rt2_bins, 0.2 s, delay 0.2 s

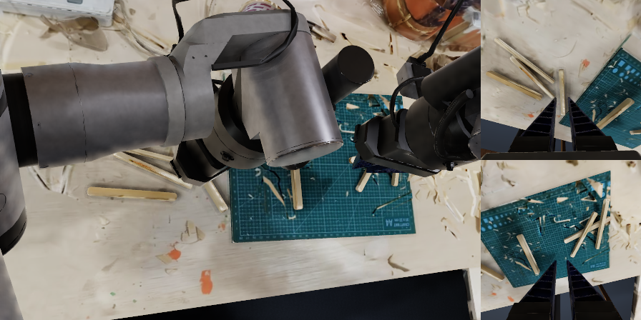R 288 -198 65, 4 -2 -100, -20 -98 1, 21. L 285 28 36, 0 0 -100, 52 -85 0, 24. Camera 142 212 703, 21 -32 -92, -3 -94 33

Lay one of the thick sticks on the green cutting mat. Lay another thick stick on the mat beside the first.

0 128 128 128 128 128 128 199 128 128 122 128 129 128 204
